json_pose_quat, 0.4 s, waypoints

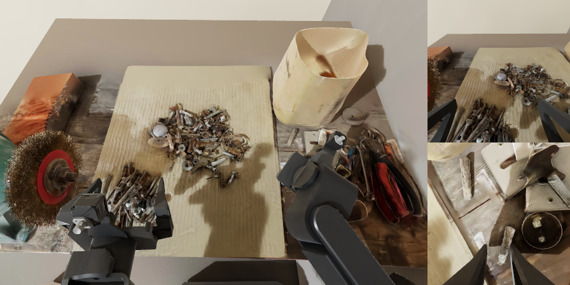R 507 -84 11, 42 -8 -91, -54 -82 -18, 27. L 446 240 142, 94 3 -33, 2 -100 -2, 99. Camera 355 109 507, 42 -2 -91, 0 -100 1
{"right": {"position": [0.507, -0.084, 0.011], "rotation": [0.026, -0.930, 0.296, -0.216], "gripper": 0.027}, "left": {"position": [0.446, 0.240, 0.142], "rotation": [0.014, -0.815, -0.003, -0.579], "gripper": 0.099}}

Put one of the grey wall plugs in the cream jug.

{"right": {"position": [0.503, -0.090, 0.005], "rotation": [0.024, -0.930, 0.300, -0.213], "gripper": 0.015}}
